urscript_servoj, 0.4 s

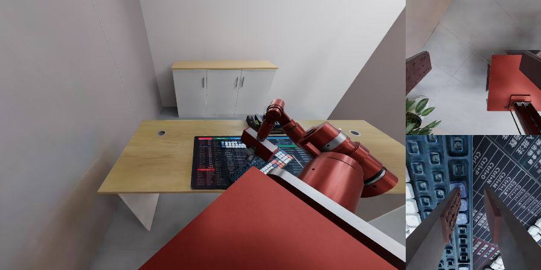R joints 111 -31 -84 -112 66 120 -67, 300 -533 53, 12 -1 -99, 99 -8 12, 24. L joints -123 -87 102 -110 -15 142 -20, 445 412 78, -2 0 -100, 0 -100 0, 94. Torso joints 589. Base. Head -40 40. Camera 93 -36 631, 59 -49 -64, -65 -76 0
servoj([1.9413, -0.5383, -1.4681, -1.9566, 1.1606, 2.0957, -1.1756]) # right
rq_move(191) # right
servoj([-2.1426, -1.5257, 1.7847, -1.9150, -0.2577, 2.4698, -0.3576]) # left
rq_move(0) # left
set_torso([0.589])
set_base([0.000, 0.000, 0.0000])
set_head([-0.6965, 0.6976])

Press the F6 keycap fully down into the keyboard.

servoj([1.9208, -0.5423, -1.4735, -1.9511, 1.1441, 2.0713, -1.1837]) # right
rq_move(195) # right
set_head([-0.6950, 0.6961])
